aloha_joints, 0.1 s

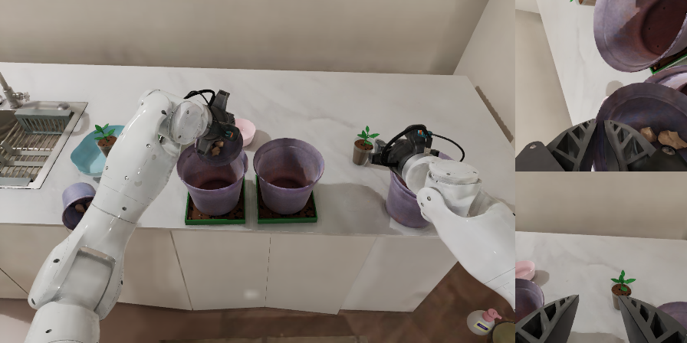R joints -42 -20 49 -101 86 29 -24, 613 -328 305, 92 7 -38, 7 -100 -1, 34. L joints 20 -73 -51 -69 42 -2 -69, 675 41 300, 64 -40 -65, -54 37 -76, 4. Camera 3 1 877, 67 -3 -74, -3 -100 2
[0.341, -1.272, -0.897, -1.199, 0.731, -0.035, -1.202, 0.06, -0.729, -0.356, 0.852, -1.768, 1.506, 0.507, -0.424, 0.44]

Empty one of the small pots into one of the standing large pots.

[0.308, -1.344, -0.868, -1.133, 0.756, -0.015, -1.180, 0.00, -0.729, -0.356, 0.852, -1.768, 1.506, 0.507, -0.424, 0.46]
